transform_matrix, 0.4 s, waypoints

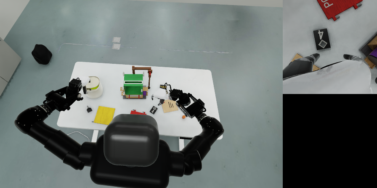R 428 -128 13, -26 29 -92, 67 74 5, 51, tips -25 128 204, -31 191 213, -39 127 163, -60 130 156, -82 134 150. L 454 340 147, -3 -12 -99, 100 0 -3, 77, tips 27 98 188, 26 206 194, 37 127 148, 58 132 141, 79 136 135. Camera -81 -48 1099, 47 2 -88, 4 -100 -1
right matrix: -0.698 0.667 -0.259 0.428 0.602 0.744 0.291 -0.128 0.387 0.047 -0.921 0.013; gripper: 0.051; thumb: -0.025 0.128 0.204; index: -0.031 0.191 0.213; middle: -0.039 0.127 0.163; ring: -0.060 0.130 0.156; little: -0.082 0.134 0.150
left matrix: -0.008 0.999 -0.033 0.454 0.993 0.004 -0.119 0.340 -0.119 -0.034 -0.992 0.147; gripper: 0.077; thumb: 0.027 0.098 0.188; index: 0.026 0.206 0.194; middle: 0.037 0.127 0.148; ring: 0.058 0.132 0.141; little: 0.079 0.136 0.135

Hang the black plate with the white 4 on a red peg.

right matrix: -0.800 0.520 -0.298 0.411 0.488 0.854 0.178 -0.132 0.347 -0.003 -0.938 0.004; gripper: 0.057
left matrix: -0.008 0.999 -0.034 0.454 0.993 0.004 -0.117 0.340 -0.117 -0.034 -0.993 0.147; gripper: 0.080; thumb: 0.027 0.099 0.188; index: 0.026 0.205 0.194
